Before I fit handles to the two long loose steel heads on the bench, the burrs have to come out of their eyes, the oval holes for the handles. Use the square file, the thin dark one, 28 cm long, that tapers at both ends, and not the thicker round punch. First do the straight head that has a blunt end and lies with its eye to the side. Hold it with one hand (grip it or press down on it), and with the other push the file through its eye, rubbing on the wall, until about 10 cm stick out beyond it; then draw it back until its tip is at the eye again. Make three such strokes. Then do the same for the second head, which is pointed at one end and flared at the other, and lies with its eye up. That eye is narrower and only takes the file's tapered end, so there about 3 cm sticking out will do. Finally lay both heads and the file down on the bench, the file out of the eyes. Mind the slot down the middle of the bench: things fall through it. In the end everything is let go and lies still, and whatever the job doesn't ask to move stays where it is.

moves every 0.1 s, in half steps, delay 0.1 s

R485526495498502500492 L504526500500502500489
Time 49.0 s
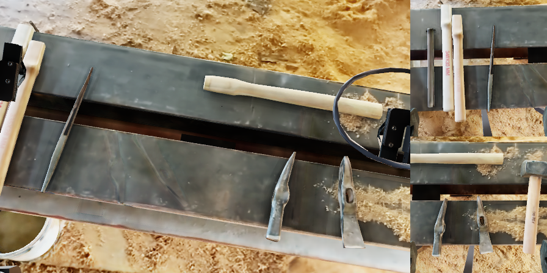C566 R587638310508588548599499487098 L443638332508587548599500484099

R473554493496502500492 L508554499500502500488
R463574488494504503495 L510574499502502500493
R473546495 L508548503506502499500
R476540500504508500490 L509540511510502501488
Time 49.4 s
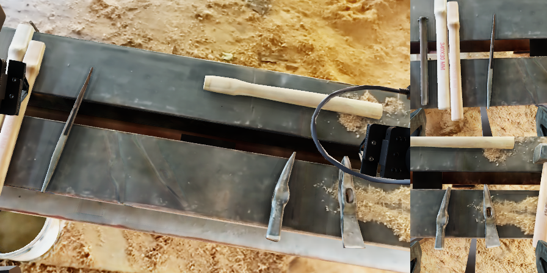C566 R582648307505591542599500488091 L443648330508589544599499484087

R474546503504510498490 L509544513512502501488
R466564498502510500495 L513564509510502499494
R476548500502510500500 L509548509508502499500
R480544502504512500491 L509542513510502499488
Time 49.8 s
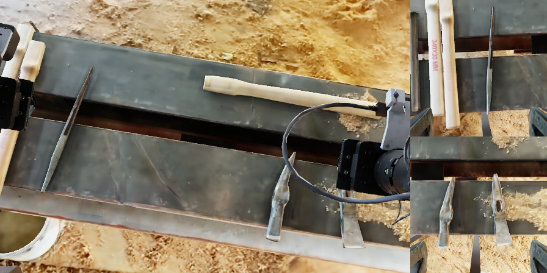C566 R577658306505592539599500487082 L445659330509589545598499482076

R476548504504512500491 L510546515512502499488
R466564498502510500495 L513564509510502499493
R476548498502510500500 L511546509508502499500
R478546502504510500491 L511542513510502499488
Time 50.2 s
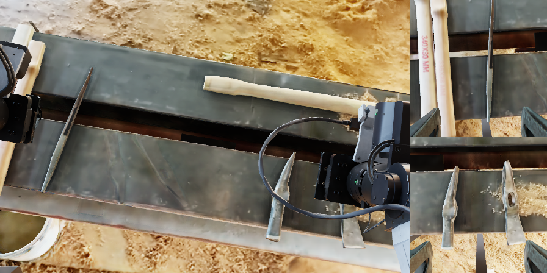C566 R571669304506593535599499485074 L446670329510589545598499481064

R476550504504512500491 L512546515512502499488
R466566498502510502494 L513564509508502499494
R474550499502510502500 L511546509508502499500
R476548502504512502491 L512542515510502499488
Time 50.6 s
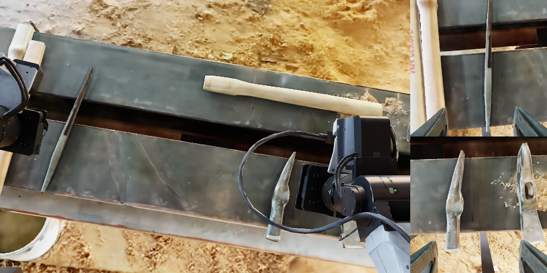C566 R566679302506595532599499483065 L447680329511588546598499479053

R474550505506512499491 L512548517512502499488
R468564499502510500495 L511562511508502499493
R476552500502510500500 L509550511508500499500
R481542506502512502491 L510538515508500499488
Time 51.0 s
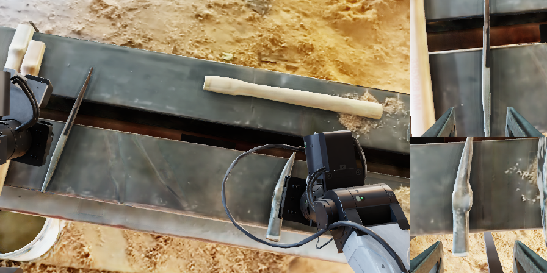C566 R561689301507595530598499481056 L449690329512588547597499477041

R483538508504510502491 L510532517508500499488
R482538504502508500494 L507534511506500499494
R484534502500508500500 L507532509
R488526503500508500500 L505526508
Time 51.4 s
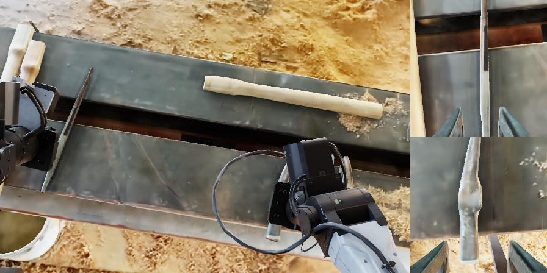C566 R558695300507595529598500479047 L450696330513587548597499477029

R492522503502506500500 L505520508
R494520501 L505516506
R496520498 L505516506
R494520499500504498500 L504518504502500500500
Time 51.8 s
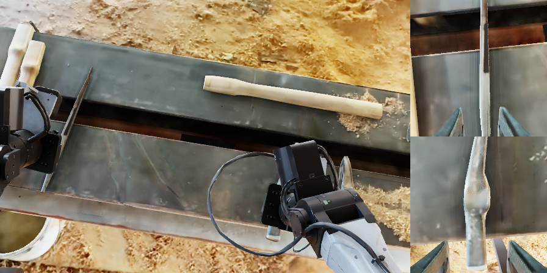C566 R556699301506595529597501477047 L450699331513586550597499476029

R496520498 L504520502
R498516498 L504516500
R500510498 L504510502
R502506498 L502504502
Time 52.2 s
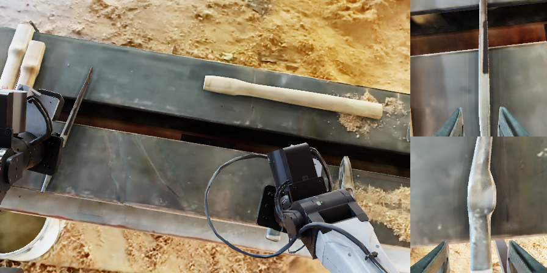C566 R555701300506595529597501477047 L451702331513586550597499476029

R502506498 L502504500
R504506498 L502506498
R504506498 L502506498
R504506496 L502506496
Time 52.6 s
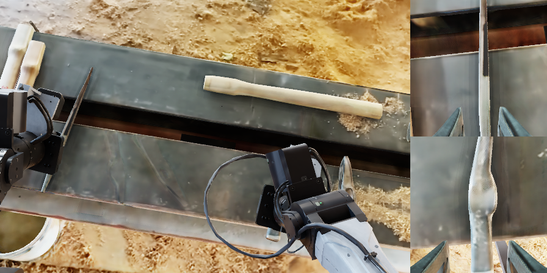C566 R555701301507595530597501476047 L451702331513585551597499476029

R502504498 L502504498
hold
hold
hold
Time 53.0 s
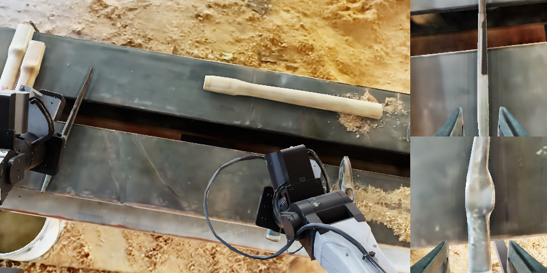C566 R555702300508595529597500476047 L451702331513586550597499476029

hold
R500516502 L500516500
R500530502 L502530500
R500540502 L504540498
R500526504 L502524502
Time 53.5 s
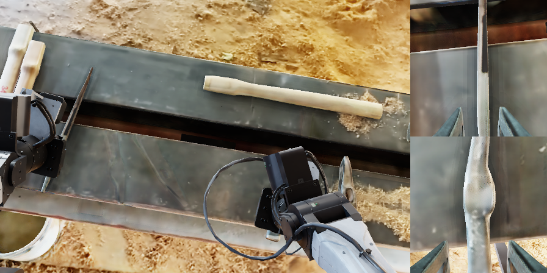C566 R555706299508596527597499476047 L451707330513587548597499477029

R499518510 L503514510
R497514510 L501508512506502499500
R499518506 L503514508
R500520504 L502516504
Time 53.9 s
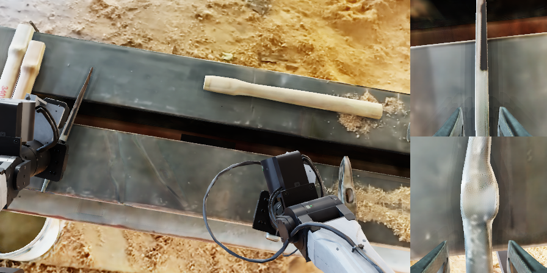C566 R555709300508596528597499476047 L451709330513586549597499476029

R501518506 L502514504
R501516506 L502514504
R501514506 L502514504
R501510506 L502508504
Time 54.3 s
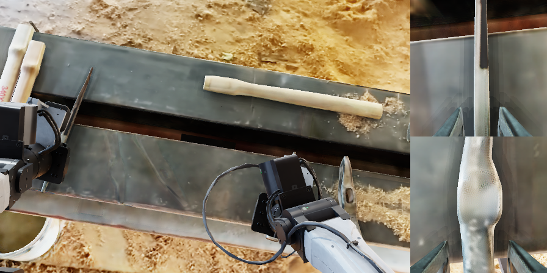C566 R555712300508596528597499476047 L451712330513586549597499476029

R500504504 L502502504
R500502504 L502498504
hold
hold
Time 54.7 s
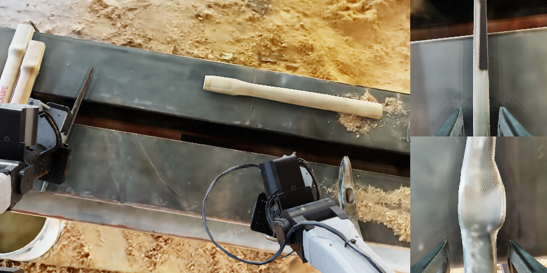C566 R555713301508595529597500476047 L452713330513586550597499476029

hold
hold
hold
R500500498498500500460 L500500500500500500471
R500500500498500500460 L500500500500500500471
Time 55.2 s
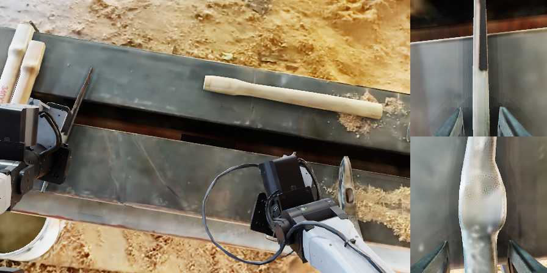C566 R555713301508595529597500476037 L452713330513586550597499476020

R500500500498500500474 L500500500500500500489
R498500500498500500479 L500500500500500500490
R498500500498500500479 L500500500500500500489
R498498500498500500479
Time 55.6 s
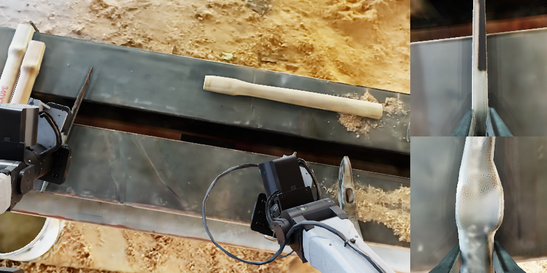C566 R555713301508595529597499476023 L452713330513586550597499476012

R498468504502498502490 L502468500
R499436506504496502490 L506436499500502500490
R498420520515490505490 L518416496500506500490
R497406545529486507490 L528406501504510500490
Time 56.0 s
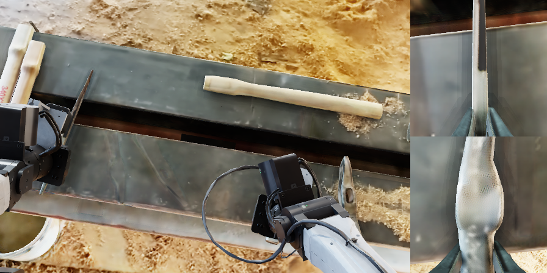C566 R555711299508596525597498477023 L452710329513587548597499475012

R495418569543480510490 L540418498506514499490
R494430579549476511490 L545436487502516498490
R491438591556470512490 L549446485500518498490
R488440600562468514490 L551444489502518498490
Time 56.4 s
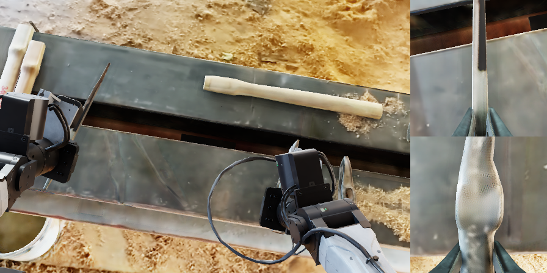C566 R556703303502593536599504484023 L459701327517587547594500466012

R484438602566466513490 L554438494506518497490
R481430609570464513490 L556434496508516497490
R480420615576462514490 L556432496508516495490
R480412619580462516490 L554434496508516495490
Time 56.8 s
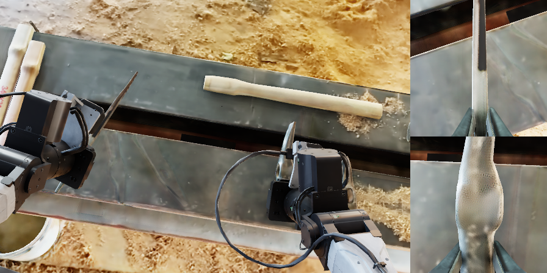C566 R556702312490584553599512499023 L469695323523588542588500453012

R478412619580462516490 L554434496508516495490
R478408617580460514490 L554434494508516495490
R476402617584460514490 L556432494508516495490
R476392617586458513490 L556434496508516495490
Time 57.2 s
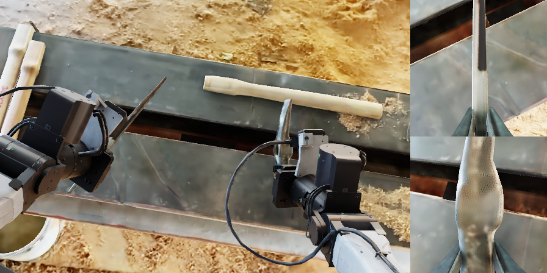C566 R556702322478573564597518513023 L476690320527588540583499444012

R475386613590458513490 L556436496508516495490
R477386591577466510490 L538452500506508495490
R479380587579466508490 L538452500506508495490
R479376589583464508490 L542450498504510496490
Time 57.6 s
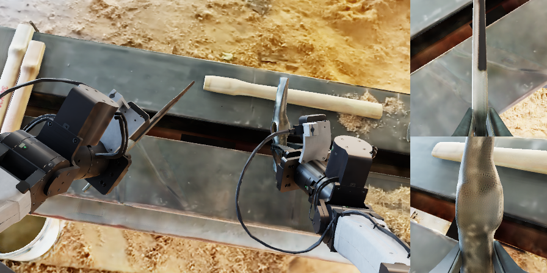C566 R555701332464558574593522528023 L484684318532587537577500436012

R484378594587462509490 L556440496506516495490
R484372598589460509490 L562436498507518493490
R484364582583468506490 L542450502505510493490
R484360560574474500490 L523464506505504493490
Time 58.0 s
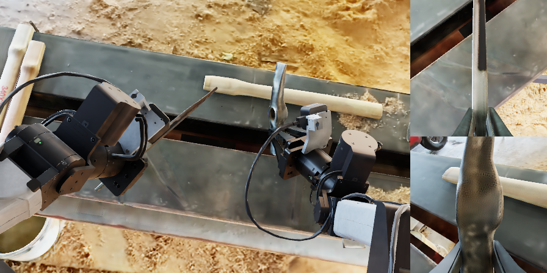C566 R555700343451539578587522543023 L492679316535587534570500428012

R483364554575472502490 L526462503503504494490
R486382544562476502490 L524464504503504494490
R491392553565476503490 L541458508505506493490
R493392549565476503490 L543458512507506491490
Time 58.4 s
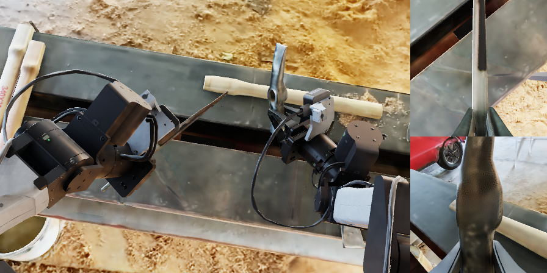C566 R553694348444525579583517553023 L495678315535588532568500426012

R491392551567474503490 L548458513505506491490
R493396533559480502490 L542462516507502491490
R492400517550484499490 L536464518507500491490
R492406505544488496490 L532466519507498491490
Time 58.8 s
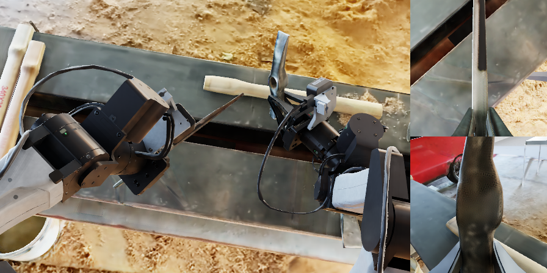C566 R553692354439514578579514560023 L500676315536588531565500424012

R494416505540490496490 L531466523507498491490
R497422506536492496490 L531464523507498491490
R499424506534494497490 L531464523507498491490
R499432506532496495490 L530464521509498491490
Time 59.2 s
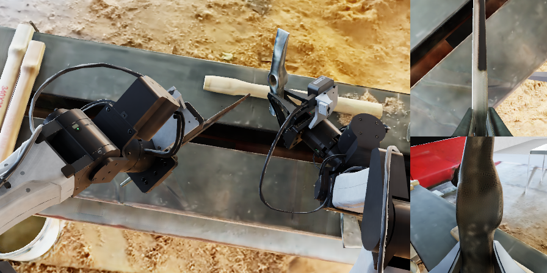C566 R552688354436510577577511563023 L502676316536588530564499424012

R500444504526498495490 L524466520509498491490
R500456502520500496490 L520466516509496491490
R502464502516500496490 L516466518509496489490
R502472502512502497490 L516464518509496489490
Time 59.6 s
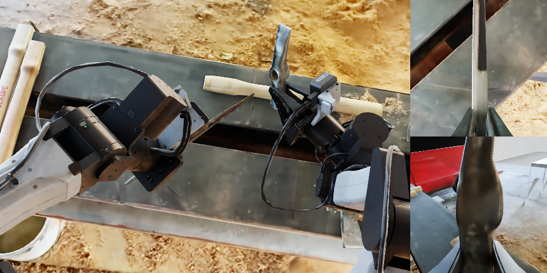C566 R552684355435504576576505565023 L504677316536589530564500424012

R502480502508502499490 L516464518509498489490
R502492502 L516464518509498489490
L514470517507498491490
R502506502 L509480511505498493490
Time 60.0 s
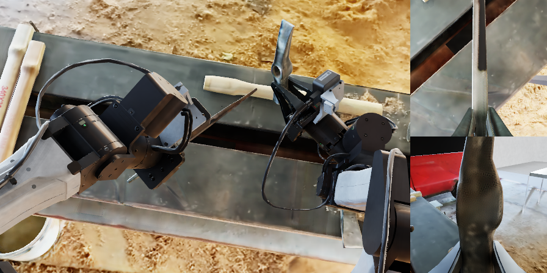C566 R552680355435500576576500565023 L505674317537587531565500424012

R502506502 L505490506
R500506502 L500496502
R500506502
R500506500
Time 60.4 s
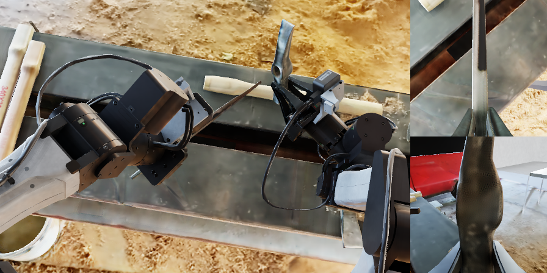C566 R552680355435500576576501565023 L506672318539586533565499424012

R500506500
R500506500
R500506502
R500506500 L509496505
R500506500 L515492509
R500506500 L519492510
R500506500 L515502507
R500506500 L512510503
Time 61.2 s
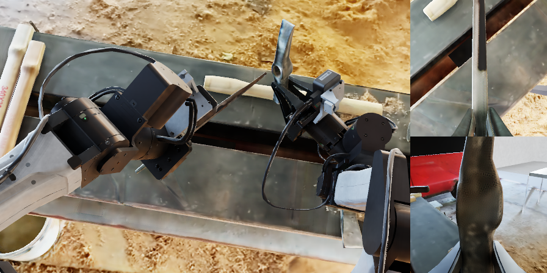C566 R552680355435500576576501565023 L508670320540585535566500425012

R500506500 L512512503
R498504500 L515508505
R498504500 L517506506
L510508501
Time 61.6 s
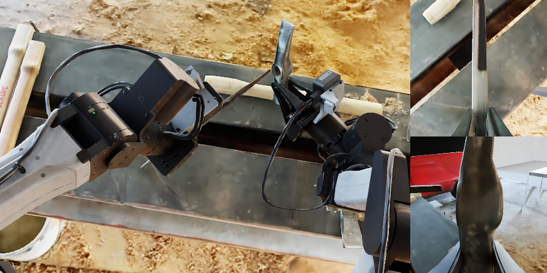C566 R552680355435501576576501565023 L510669322540585535566500425012

L506510497
L501512494
L501512494
L501512494
L502512496
L500512496
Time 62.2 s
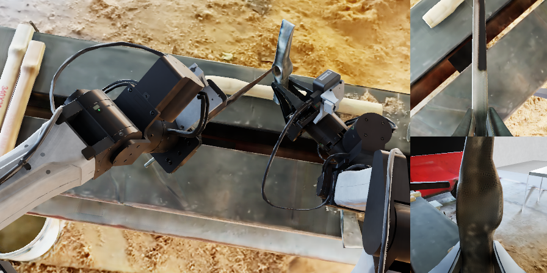C566 R552680355435501576576501565023 L511669322540585535566500425012

L498508496
L498504496
L498502496
hold
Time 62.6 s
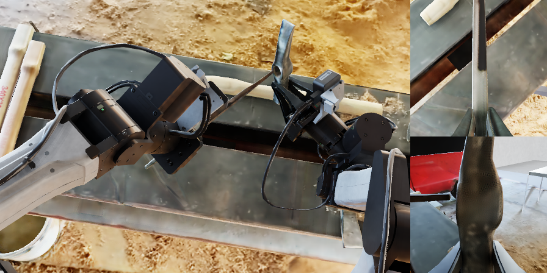C566 R552680355435501576576501565023 L511670322539586534565500424012

hold
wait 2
L508502503
L515502509
L522502514
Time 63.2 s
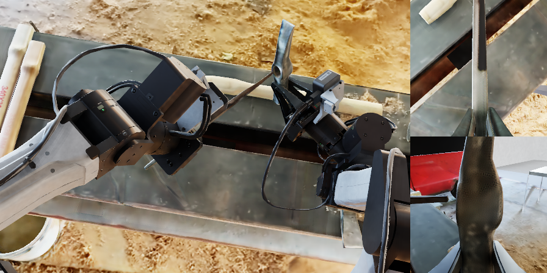C566 R552681355435501576576501565023 L511671322539586533565500424012

L526500517
L546500521
L569498523
L578498538
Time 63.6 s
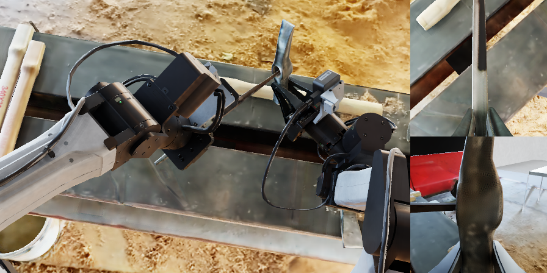C566 R552681355435501576576501565023 L516671324538586533565500424012

L576500553
L557498544
L557498542
L559498542
